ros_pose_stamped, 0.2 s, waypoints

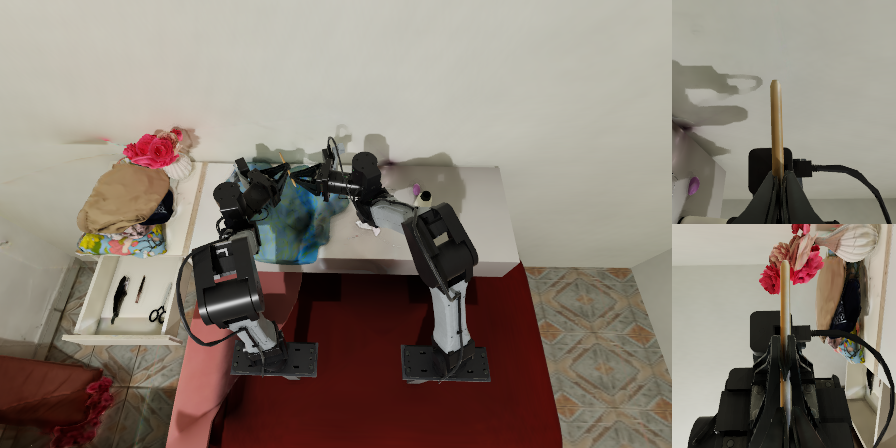R 405 168 319, 16 99 0, -1 0 -100, 4. L 430 198 319, 82 -58 0, 1 0 100, 4. Camera -106 47 1062, 46 2 -89, 3 -100 -1
right_pose: {position: {x: 0.4053, y: 0.1679, z: 0.3191}, orientation: {x: -0.706, y: 0.060, z: -0.052, w: 0.704}}
right_gripper: {position: 0.0041}
left_pose: {position: {x: 0.4296, y: 0.1977, z: 0.3188}, orientation: {x: 0.629, y: 0.327, z: 0.321, w: 0.628}}
left_gripper: {position: 0.0042}

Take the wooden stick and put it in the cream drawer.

right_pose: {position: {x: 0.4051, y: 0.1680, z: 0.3192}, orientation: {x: -0.706, y: 0.060, z: -0.051, w: 0.704}}
right_gripper: {position: 0.0301}
left_pose: {position: {x: 0.4294, y: 0.1979, z: 0.3178}, orientation: {x: 0.629, y: 0.328, z: 0.321, w: 0.628}}
left_gripper: {position: 0.0000}
